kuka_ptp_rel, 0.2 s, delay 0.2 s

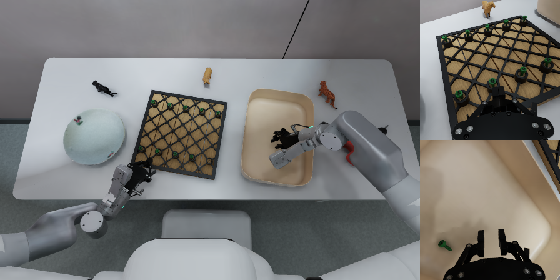R joints 79 73 -92 -104 2 -12 58, 405 -255 82, 18 37 -91, 73 57 37, 21. L joints -63 84 126 -126 -50 -28 30, 341 190 76, 82 -48 -31, -50 -86 0, 0. Camera 138 -9 909, 32 -1 -95, 0 -100 1

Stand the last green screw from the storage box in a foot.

R: PTP_REL {A1 1.43, A2 -3.76, A3 -2.36, A4 -0.29, A5 -6.08, A6 -4.66, A7 8.17}
R: GRIP(19.8)
